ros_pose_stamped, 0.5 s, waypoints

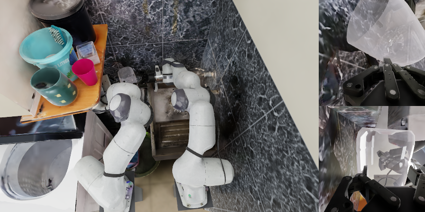R 704 99 297, 3 100 -4, -100 3 2, 80. L 705 206 292, 64 -62 -45, -70 -22 -68, 1. Camera -83 -37 1313, 47 -3 -88, -9 -100 -1
right_pose: {position: {x: 0.7037, y: 0.0985, z: 0.2973}, orientation: {x: -0.498, y: 0.521, z: 0.489, w: 0.491}}
right_gripper: {position: 0.0805}
left_pose: {position: {x: 0.7055, y: 0.2061, z: 0.2923}, orientation: {x: -0.581, y: 0.624, z: -0.522, w: 0.024}}
left_gripper: {position: 0.0005}

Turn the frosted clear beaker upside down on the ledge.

right_pose: {position: {x: 0.6900, y: 0.1050, z: 0.3076}, orientation: {x: -0.493, y: 0.496, z: 0.506, w: 0.505}}
right_gripper: {position: 0.0795}
left_pose: {position: {x: 0.6944, y: 0.1860, z: 0.3020}, orientation: {x: -0.551, y: 0.620, z: -0.558, w: 0.018}}
left_gripper: {position: 0.0000}
